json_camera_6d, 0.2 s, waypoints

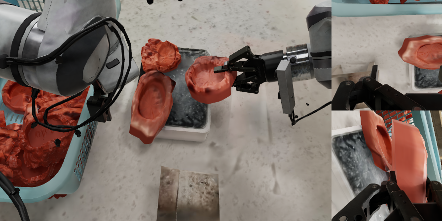R 145 -91 882, -92 13 37, -34 -73 -59, 37. L -113 -22 708, 0 47 89, 20 -87 46, 88. Camera 954, 0 -46 -89
{"right": {"position": [0.145, -0.091, 0.882], "rotation": [-0.188, 0.673, -0.715, -0.342, -0.727, -0.595], "gripper": 0.037}, "left": {"position": [-0.113, -0.022, 0.708], "rotation": [-0.980, -0.175, 0.093, 0.198, -0.868, 0.456], "gripper": 0.088}}

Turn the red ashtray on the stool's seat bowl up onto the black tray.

{"right": {"position": [0.134, -0.119, 0.941], "rotation": [-0.118, 0.868, -0.482, -0.355, -0.490, -0.796], "gripper": 0.000}, "left": {"position": [-0.113, -0.022, 0.708], "rotation": [-0.982, -0.168, 0.088, 0.190, -0.870, 0.455], "gripper": 0.088}}
